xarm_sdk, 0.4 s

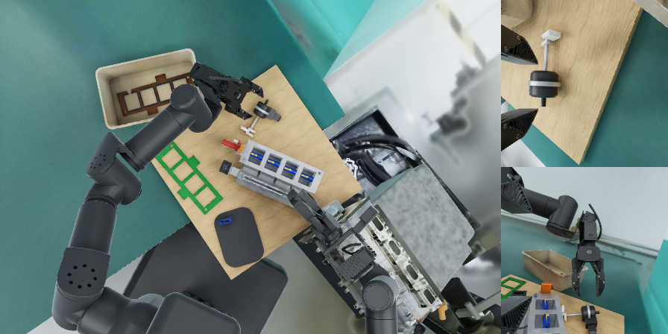R 413 -60 264, 33 92 -23, 17 -30 -94, 100. L 581 154 91, 14 -44 -88, 99 1 16, 60. Camera 356 33 1532, 4 3 -100, 50 -87 0
right.set_servo_cartesian([412.8, -59.9, 263.7, -103.8, -14.6, -16.2])
right.set_gripper_position(784)
left.set_servo_cartesian([580.7, 154.0, 91.5, 170.0, 26.1, 85.9])
left.set_gripper_position(470)

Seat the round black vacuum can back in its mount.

right.set_servo_cartesian([412.7, -59.9, 264.0, -103.7, -14.5, -16.2])
right.set_gripper_position(787)
left.set_servo_cartesian([580.1, 146.8, 73.3, 167.5, 26.1, 84.8])
left.set_gripper_position(471)
